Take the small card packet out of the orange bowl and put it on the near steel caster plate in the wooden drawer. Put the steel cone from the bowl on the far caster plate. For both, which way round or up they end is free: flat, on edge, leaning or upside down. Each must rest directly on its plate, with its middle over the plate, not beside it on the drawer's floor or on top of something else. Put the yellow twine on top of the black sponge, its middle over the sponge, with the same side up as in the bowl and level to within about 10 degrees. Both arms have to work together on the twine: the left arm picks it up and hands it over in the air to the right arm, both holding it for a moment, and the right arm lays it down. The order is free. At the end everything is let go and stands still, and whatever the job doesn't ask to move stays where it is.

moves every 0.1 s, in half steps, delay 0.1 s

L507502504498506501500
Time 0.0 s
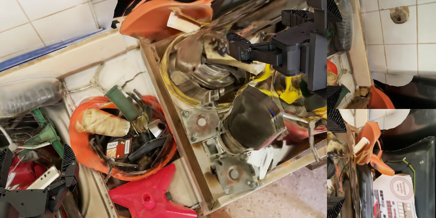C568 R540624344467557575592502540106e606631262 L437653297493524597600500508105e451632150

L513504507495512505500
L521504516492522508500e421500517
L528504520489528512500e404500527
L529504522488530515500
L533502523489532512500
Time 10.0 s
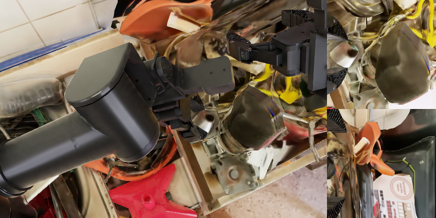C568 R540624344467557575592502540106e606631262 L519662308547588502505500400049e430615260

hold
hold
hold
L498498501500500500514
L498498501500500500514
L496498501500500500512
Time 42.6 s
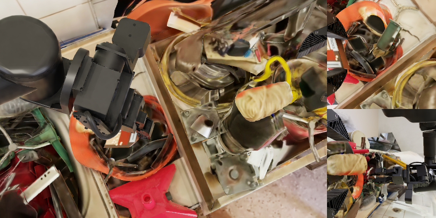C568 R561625315410526466465500594084e636587257 L483651301504599510595500469055e411574260

L567486472507516498490
L572490471505516495490
L572490471505516495490
L572492469507516496490e538484522
L574492472507516496490e540482523
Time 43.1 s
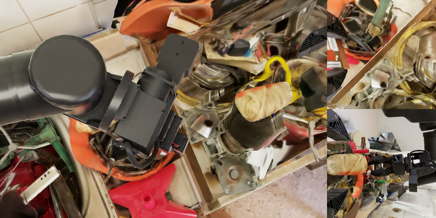C568 R561625315410526466465500594084e636587257 L500648294508598515590499457055e417571265

L567492472507514498490
L570492471505514497490
L572492469507516496490
L572492471507516496490
L572496469505516497490
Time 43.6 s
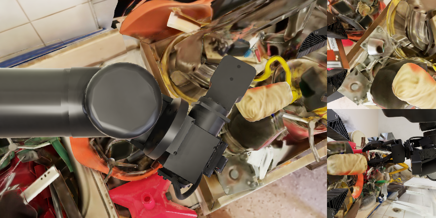C568 R561625315410526466465500594084e636587257 L517647287513597520584500446055e428570271

L573498474505514495490
L564500477505512495490
L553518487503508497490
L545532495502506499490
L530534495
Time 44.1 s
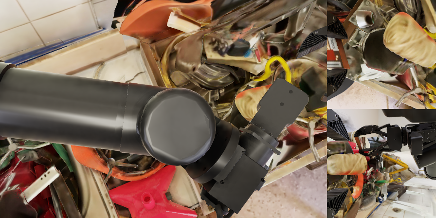C568 R561625315410526466465500594084e636587257 L532649283518596523578500438055e439572275

L519530497
L514528502
L512524503
L510520501
L508516500
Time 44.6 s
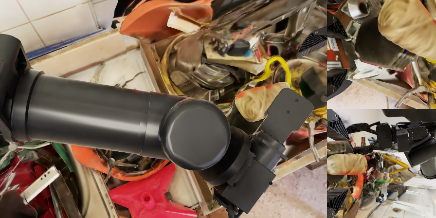C568 R561625315410526466465500594084e636587257 L536656284518596523578500437055e444576276

L507512498
L504510499e502520501
L505512497e500524500
L505514497
L504508499
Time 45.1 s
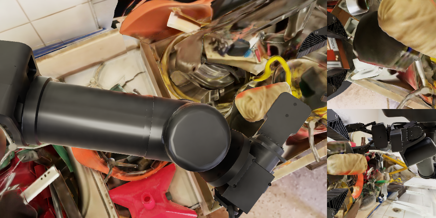C568 R561625315410526466465500594084e636587257 L537659284518596523578500437055e445579276

L502504499
hold
hold
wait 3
L502500499500502500514
L502498499500502500514
